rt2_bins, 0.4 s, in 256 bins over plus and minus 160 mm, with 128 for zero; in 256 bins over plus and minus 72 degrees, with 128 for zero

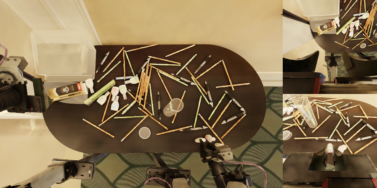R 181 -373 69, 92 26 -28, 27 -96 0, 16. L 276 275 303, 47 -1 -88, 1 -100 2, 87. Camera 195 -85 822, 24 2 -97, 8 -100 0

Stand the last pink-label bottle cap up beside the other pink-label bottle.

0 128 128 130 127 127 128 146 141 120 137 131 117 125 159
